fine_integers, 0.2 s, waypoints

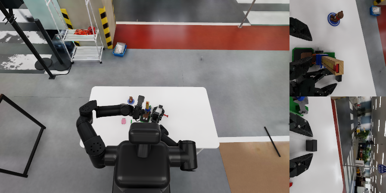R 555 -148 29, 91 -32 -26, -33 -94 -1, 47. L 472 23 127, 51 -13 -85, -27 -96 -1, 44. Camera -189 -4 1384, 54 0 -84, 1 -100 1
55458,-14844,2914,23127,-4050,17717,4702,47185,2271,12746,29319,-4077,8350,4362

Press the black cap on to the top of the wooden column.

55468,-14980,2866,23117,-4011,17722,4748,47197,2287,12735,29322,-4079,8349,4467
